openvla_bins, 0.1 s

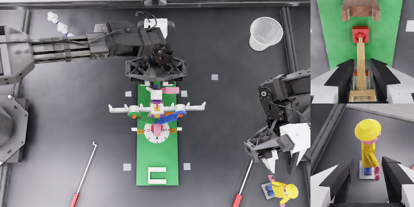R 297 159 652, 26 93 24, -95 29 -8, 32. L 4 -46 754, 2 39 92, 100 0 -2, 19. Camera 800, -1 -29 -96

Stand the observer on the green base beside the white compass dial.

129 134 130 128 129 128 133 128 128 128 128 128 128 83
